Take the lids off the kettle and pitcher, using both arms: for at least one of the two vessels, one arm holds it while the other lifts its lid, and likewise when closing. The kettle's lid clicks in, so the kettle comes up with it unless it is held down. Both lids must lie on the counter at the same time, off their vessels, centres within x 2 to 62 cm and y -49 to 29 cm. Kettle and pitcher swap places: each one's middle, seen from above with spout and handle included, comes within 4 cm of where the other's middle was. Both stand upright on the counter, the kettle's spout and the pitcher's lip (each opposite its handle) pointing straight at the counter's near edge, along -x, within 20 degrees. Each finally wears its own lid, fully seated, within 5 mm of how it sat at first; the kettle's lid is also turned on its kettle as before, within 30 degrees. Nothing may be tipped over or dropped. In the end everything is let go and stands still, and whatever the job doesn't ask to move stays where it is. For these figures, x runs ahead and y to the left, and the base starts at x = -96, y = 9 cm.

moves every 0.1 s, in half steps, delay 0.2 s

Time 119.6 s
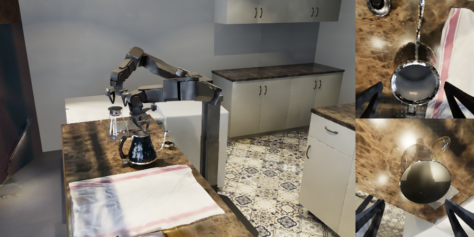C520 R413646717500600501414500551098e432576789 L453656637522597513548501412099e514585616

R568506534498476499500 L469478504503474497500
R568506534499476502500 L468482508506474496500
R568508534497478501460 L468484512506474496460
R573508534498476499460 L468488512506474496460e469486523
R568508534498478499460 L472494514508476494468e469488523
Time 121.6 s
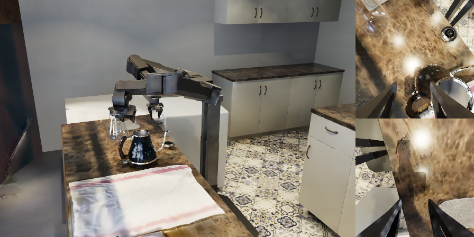C520 R463680739500600499404500471044e425592795 L434648649510585552598499483053e495583627

R501522503e486546510 L471498486504470501500
R495508496e489542519 L471498503513462500500e499476515
R501502492495504496500 L474512476504458501500
R491496497496504501500 L480502478505460504500
R489494496 L496502482497478501500
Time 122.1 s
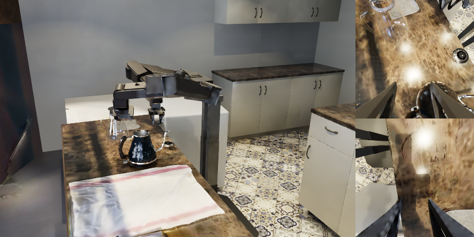C520 R466685740502600502406502465044e423600794 L426649654490574566599500515053e495583627

R491496497 L506508496502488501500
R491496497e499512515 L501506496506486502500e524514473
R494498498e498512512 L507512492506484502500
L501512498509484503500
R502504501 L507514505508490501500
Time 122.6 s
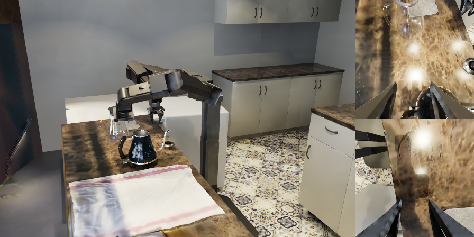C520 R464684739500600500406500467044e423601796 L425650652478573565595503530053e498581626

R501502503 L506510500504494499500e515518480
L507508498e510516484
hold
L499498504
L499496504
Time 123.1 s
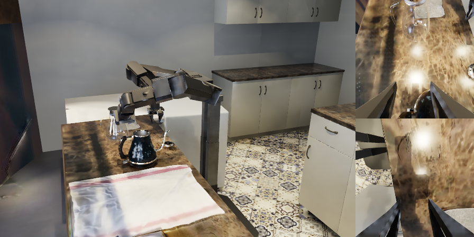C520 R464685739501600500406501467044e423602796 L426652652476572564594501534053e501583623

hold
hold
hold
hold
hold
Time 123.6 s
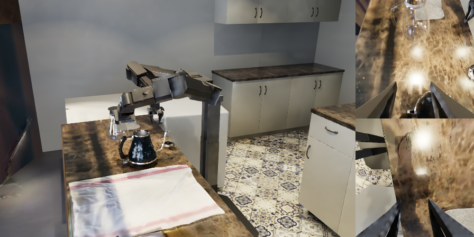C520 R464685739501600500406501467044e423602795 L426652652475571565594502534053e501584622

hold
B500504500
B500509500
B500514500
B500518500
B500520500
B500521500
B500521500
B500521500
B500521500
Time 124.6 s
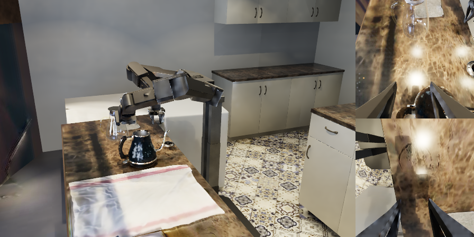C520 R466685734501600500406501467044e425602791 L428652647475571565594502534053e503584617

B500521500
B500521500
B500521500
B501521500
B501520500
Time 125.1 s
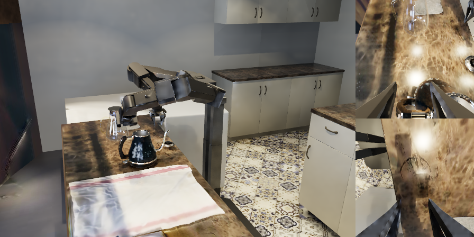C520 R468685728501600500406501467044e427602785 L430652640475571565594502534053e505584611

B501520500
B501520500
B500520500
B500521500
B500521500
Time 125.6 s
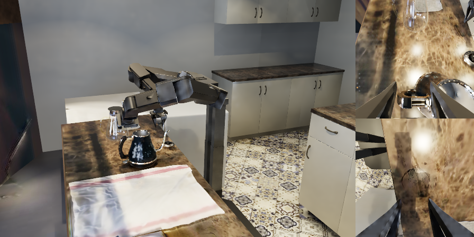C520 R471685722501600500406501467044e429602779 L432652635475571565594502534053e508584605

B500521500
B501521500
B501521500
B501521500
B501521500
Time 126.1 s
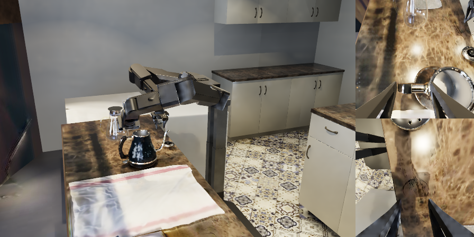C520 R473685716501600500406501467044e431602773 L435652629475571565594502534053e510584599

B500521500
B500521500
B500520500
B500520500
B501520500
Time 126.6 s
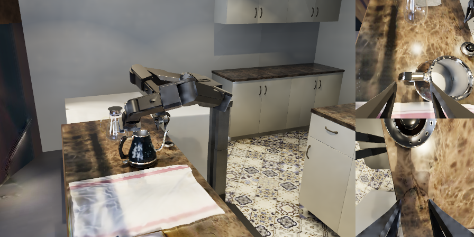C520 R475685710501600500406501467044e434602767 L437652623475571565594502534053e512584593

B501520500
B501521500
B501521500
B500521500
B500521500
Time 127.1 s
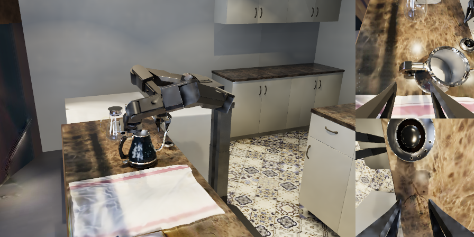C520 R477685705501600500406501467044e436602762 L439652617475571565594502534053e514584588

B500521500
B501521500
B501521500
B501521500
B501521500
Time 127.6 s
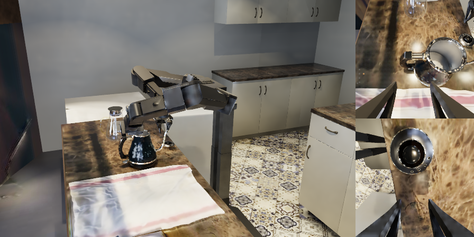C520 R479685698501600500406501467044e438602755 L441652611475571565594502534053e516584581

B500521500
B500520500
B500520500
B500520500
B500520500
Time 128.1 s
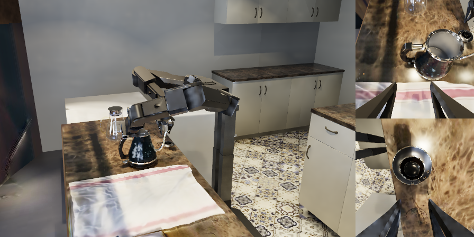C520 R481685693501600500406501467044e440602750 L443652605475571565594502534053e518584576

B501521500
B501521500
B501521500
B501516500
B501511500
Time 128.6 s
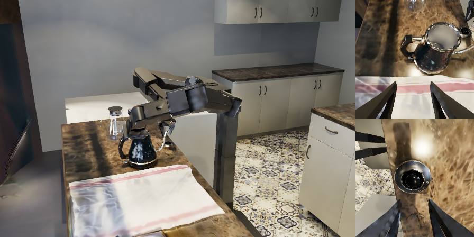C520 R483685687501600500406501467044e442602744 L445652599475571565594502534053e520584570

B501506500
hold
hold
hold
hold
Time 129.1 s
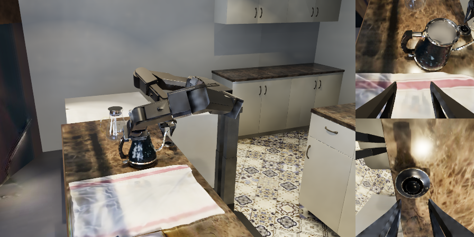C520 R484685684501600500406501467044e443603741 L446652597475571565594502534053e520586567

R504520499 L486514510509500503500
R507540498 L471528517519500507500
R512550502 L460548524525500509500
R508548503e489554488 L450550523528498512500e471606479
R499534502e494548498 L450546529531500513500e472610484
R502526501 L454544528536498513500
R494508498 L467530510517496506500
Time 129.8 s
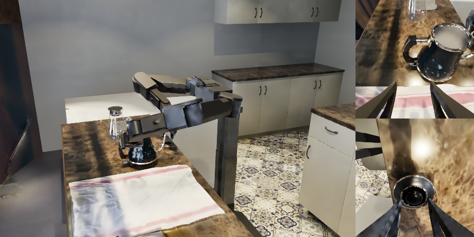C520 R486694684501600500406501466044e441610739 L439661605472551581595501532053e516600564

R490506499 L471518517514498507500
R492508499 L474516519516500510500
R494510500e500520506 L476528519514500507500
R494510500e499522508 L483532517511500504500
R497510501 L485510512507500505500
